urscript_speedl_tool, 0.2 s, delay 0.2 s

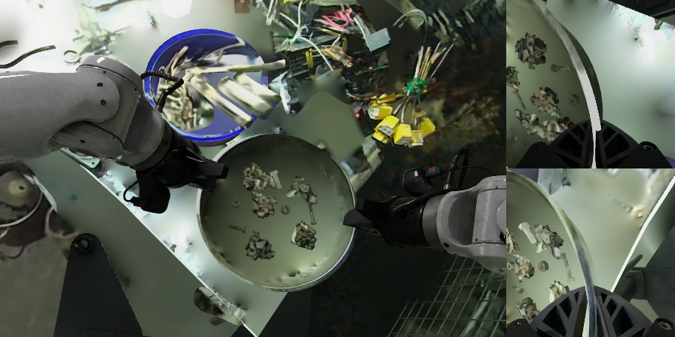R 247 736 167, -48 86 19, 84 51 -18, 5. L 27 737 225, 52 85 -7, -81 52 27, 4. Camera 852, 12 94 33, 99 -13 0

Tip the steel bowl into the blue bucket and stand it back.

speedl(in_tool([0.060, -0.067, -0.030, 0.02, 0.07, -0.17]), a=5) # right
rq_move(255) # right
speedl(in_tool([-0.036, 0.002, -0.082, -0.03, -0.16, -0.01]), a=5) # left
rq_move(255) # left
